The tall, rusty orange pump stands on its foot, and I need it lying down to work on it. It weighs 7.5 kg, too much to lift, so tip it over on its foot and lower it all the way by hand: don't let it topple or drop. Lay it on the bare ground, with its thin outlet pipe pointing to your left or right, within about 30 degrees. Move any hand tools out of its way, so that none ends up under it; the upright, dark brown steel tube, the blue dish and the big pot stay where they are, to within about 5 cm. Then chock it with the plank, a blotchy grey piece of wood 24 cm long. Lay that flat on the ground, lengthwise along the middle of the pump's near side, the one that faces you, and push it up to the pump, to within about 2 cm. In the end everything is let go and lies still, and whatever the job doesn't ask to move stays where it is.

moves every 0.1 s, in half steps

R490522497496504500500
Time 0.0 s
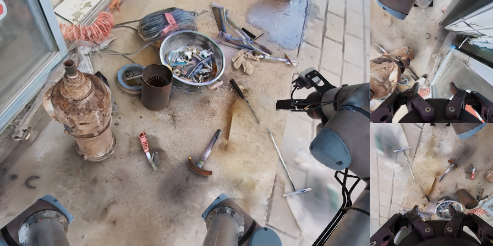C560 R607645354497587549400499495087 L388647341498588547400499499088

R480542497494508502500
R460580492488514503493
R446610489482520505493
R431640486478526505488
R419664484474530505488
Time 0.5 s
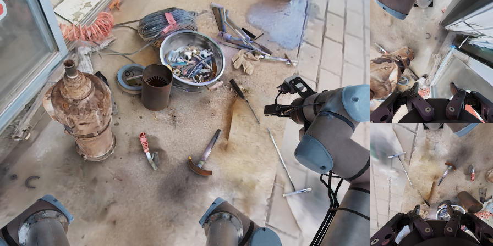C560 R601657352499590543400497503080 L388647341498588547400499499088

R413680481470532506489
R407688481470534506489
R405692479468534506488
R403694479468534506489
R403694479468534506488
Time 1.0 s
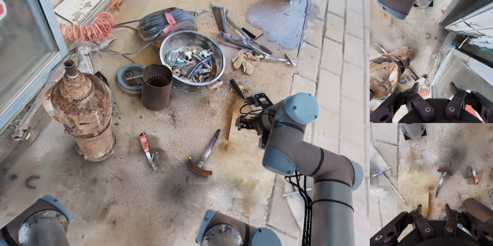C560 R587685350501596528402495521067 L388647341498588547400499499088

R403696479468534506489
R405692477468534506489
R405690477470534506489
R411678479472532505491
R417664480474530505491
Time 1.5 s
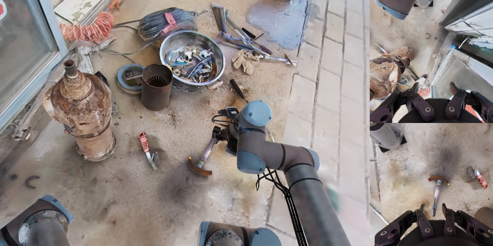C560 R573714347501599512408497538053 L388647341498588547400499499088

R429642482476526503493
R439622485480522503494
R453596488484516503500
R464574490488512503500
R476550495492508502500
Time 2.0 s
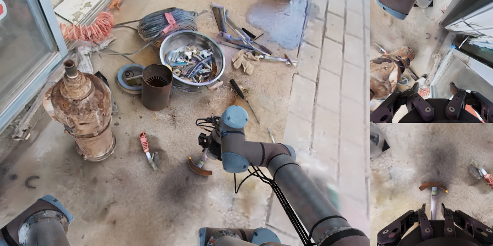C560 R565731345500600502412499548047 L388647341498588547400499499088

R484530497496506502500
R492516498
R496508500
R498504500
hold
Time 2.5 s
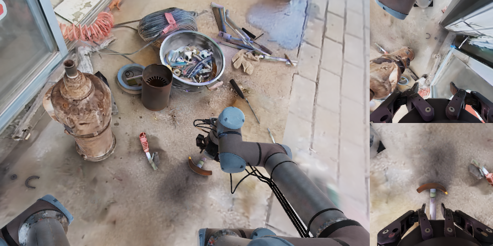C560 R564734345500600500413500550047 L388647341498588547400499499088

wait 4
R500524500
R498546500
R498568500
R498580500
R498574500
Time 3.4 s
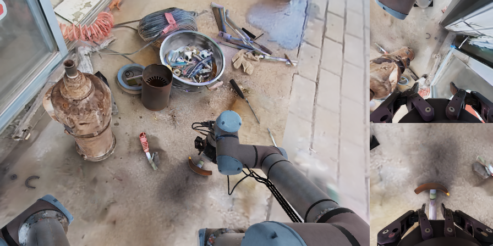C560 R563741345500600500413500550047 L388647341498588547400499499088

R500564500
R500544500
R500528500
R500516500
R500508500
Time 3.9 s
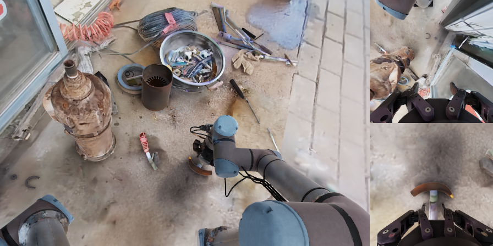C560 R563747345500600500413500550047 L388647341498588547400499499088

hold
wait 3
R500502498
R500504498
R500506498
R500506500
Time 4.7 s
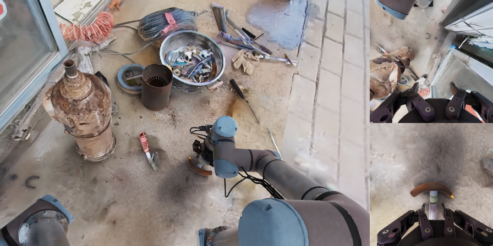C560 R563748345500600500413500550047 L388647341498588547400499499088

R500506500
R500506500
R500508500
R500500500
hold
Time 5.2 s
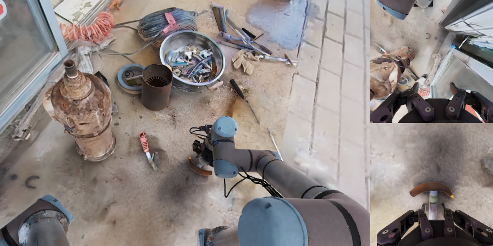C560 R563749345500600501413499550047 L388647341498588547400499499088

R500498500
hold
R500496502
R500492502
R500492502500500500460
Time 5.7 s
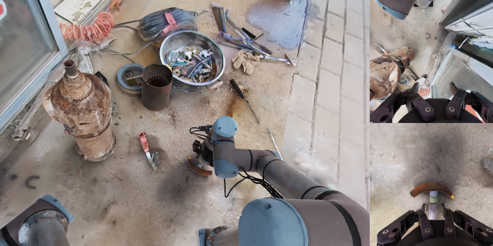C560 R563748345500600500413500550047 L388647341498588547400499499088

R500492502500500500460
R500494502502500500460
hold
R500498502502500500469
R500498500500500500475
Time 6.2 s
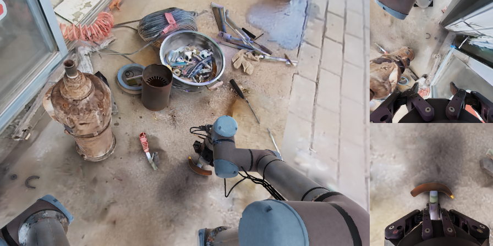C560 R563748345500600501413500550024 L388647341498588547400499499088

R500498500500500500475
R500498500500500500475
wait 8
R502480500
R502458500
R518434497500498500490
R536416496
R581424488500492500490
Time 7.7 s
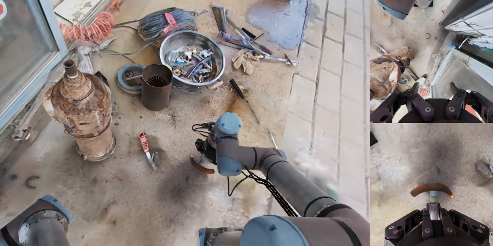C560 R565741345500600501413500549024 L388647341498588547400499499088

R621438482500486500490
R659456476500482500490
R684472472500480500490
R698482468498478500490
R704488467498478500490
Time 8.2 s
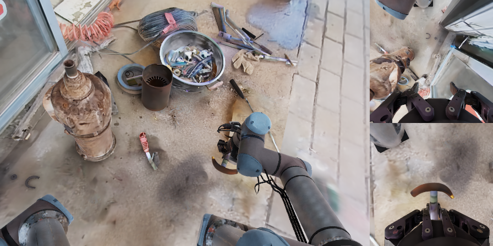C560 R585734342500600501410499543024 L388647341498588547400499499088

R706492465498478500490
R706492465498478500490
R686506468500480500490
R664518471500482500490
R619544476500488500490
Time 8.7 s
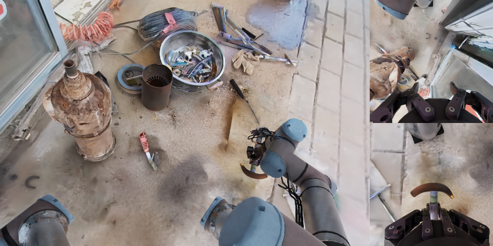C560 R617734338500600500405500532024 L388647341498588547400499499088

R579568482500492500490
R545576488
R522576493
R510566495
R504554496
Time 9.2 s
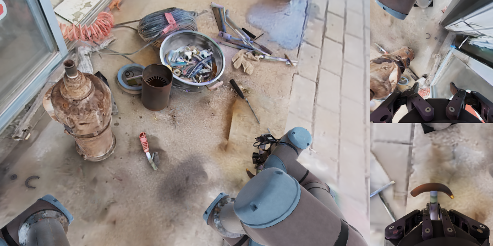C560 R624743336500600500404500529024 L388647341498588547400499499088

R502538496498500500521
R500526498498500500521
R500516498500500500521
R500508498500500500521
R498506498500500500514
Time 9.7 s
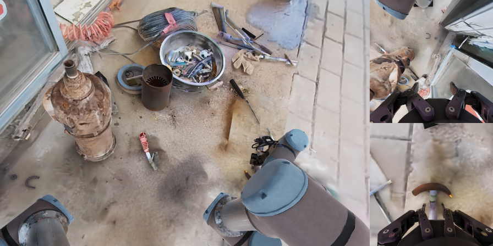C560 R625747336500600500404500529045 L388647341498588547400499499088

R498504498
R498504498
hold
R500476498
R500450500
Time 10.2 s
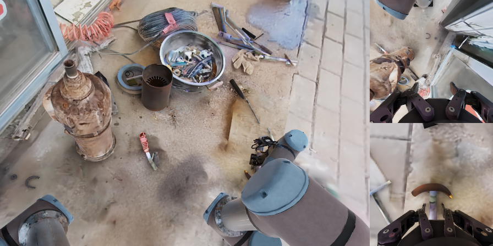C560 R625747336500600500404500529045 L388647341498588547400499499088

R488418501500498500500
R478394505
R429404510500490500500
R387420516500486500500
R343448522500480500500
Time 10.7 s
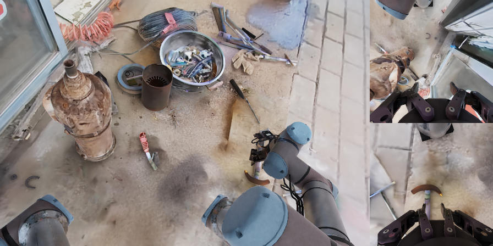C560 R618735337500600500403500526045 L388647341498588547400499499088

R312470526500478500500
R294484529500476500500
R286492529500474500500
R280498529500474500500
R278500528500474500500
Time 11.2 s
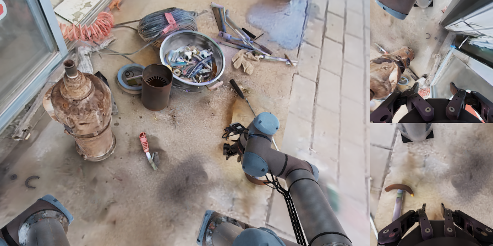C560 R588732341500600499401500514045 L388647341498588547400499499088

R278502530502474500500
R276502530502474500500
R276502530502474500500
R274502530500474500500
R274502530500474500500
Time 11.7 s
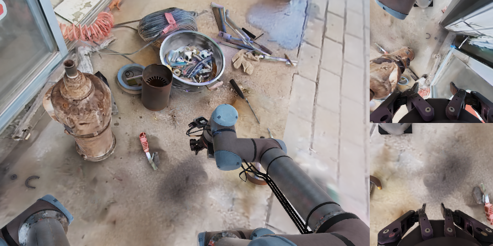C560 R555733346500600500400500500045 L388647341498588547400499499088

R274502528500474500500
R276504528500474500500
R278504528500474500500
R290504527502476500500
R304502524500478500500
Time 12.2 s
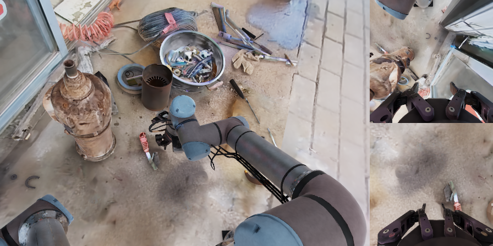C560 R522734351500600500401500487045 L388647341498588547400499499088

R331502521500480500500
R355502518500482500500
R387500514500486500500
R411500511500490500500
R442500507500494500500
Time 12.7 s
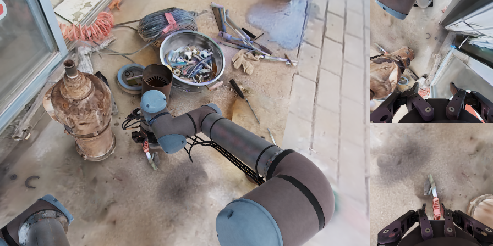C560 R502734353500600500402500478045 L388647341498588547400499499088

R464498504
R480498501
R490498501
R494498500
R496498502
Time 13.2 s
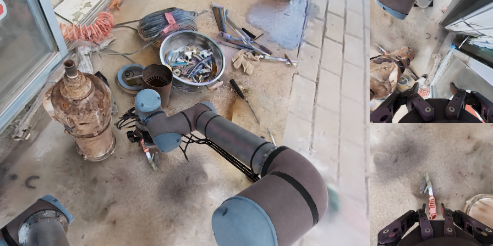C560 R499734354500600500403500477045 L388647341498588547400499499088

R498498500
R498498500
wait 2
R502518500500496500500
R504540500
R506558502500492500500
R508572500500490500500
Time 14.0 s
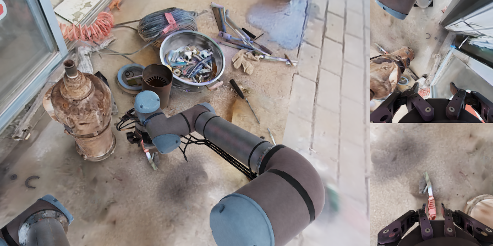C560 R498738354500600500403500476045 L388647341498588547400499499088

R508568500500492500500
R506560500500492500500
R506548500
R504540500
R504528500
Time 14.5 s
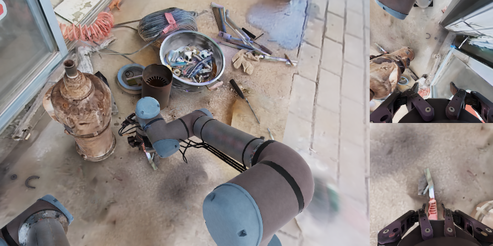C560 R499746354500600500404500472045 L388647341498588547400499499088

R502520500
R502512500500500500460
R502508500500500500460
R502504500500500500460
R502504500
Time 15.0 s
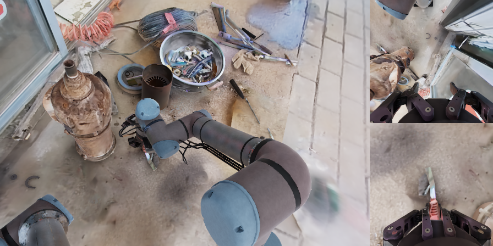C560 R499747354500600500404500472029 L388647341498588547400499499088

R502502500500500500470
R502502498500500500472
R502502498500500500472
R502502498500500500472
hold
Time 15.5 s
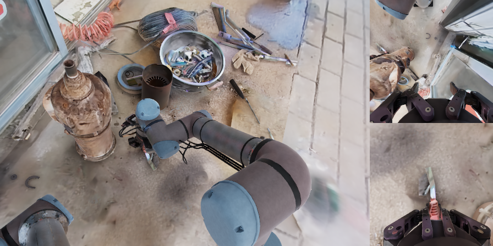C560 R499748354500600500404500472028 L388647341498588547400499499088

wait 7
R502480496
R502460494
R503436476
R500418462
R498422416500504500490
R499434374
